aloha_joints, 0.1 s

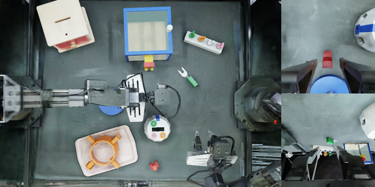R joints 47 8 26 -31 92 147, -101 -223 115, 73 2 -68, -2 100 2, 34. L joints 2 20 6 1 51 -3, 19 -3 75, 1 -24 -97, -100 -7 0, 39. Camera 0 -2 870, 5 0 -100, 1 -100 0
[0.039, 0.343, 0.100, 0.012, 0.887, -0.051, 0.64, 0.819, 0.143, 0.454, -0.540, 1.609, 2.566, 0.55]

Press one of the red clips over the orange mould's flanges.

[0.039, 0.355, 0.107, 0.014, 0.890, -0.052, 0.65, 0.819, 0.143, 0.454, -0.540, 1.609, 2.566, 0.56]
